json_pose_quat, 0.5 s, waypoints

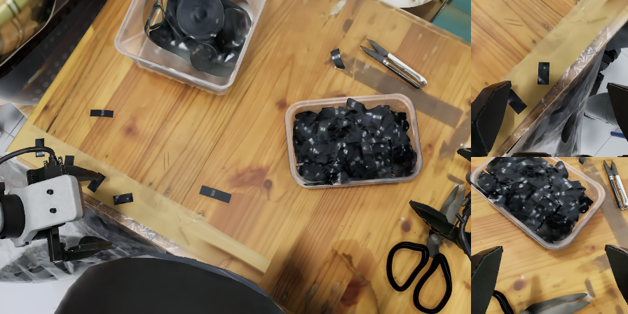R 287 -210 92, 38 65 -66, 86 -51 -1, 82. L 149 184 40, 31 -63 -71, -90 -44 0, 81. Camera 115 -4 723, 21 6 -98, 26 -97 0
{"right": {"position": [0.287, -0.210, 0.092], "rotation": [0.209, -0.792, -0.448, -0.357], "gripper": 0.082}, "left": {"position": [0.149, 0.184, 0.040], "rotation": [0.202, 0.785, -0.487, 0.324], "gripper": 0.081}}

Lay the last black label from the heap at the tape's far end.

{"right": {"rotation": [0.210, -0.792, -0.448, -0.357]}, "left": {"position": [0.138, 0.188, 0.046], "rotation": [0.202, 0.785, -0.488, 0.325], "gripper": 0.082}}
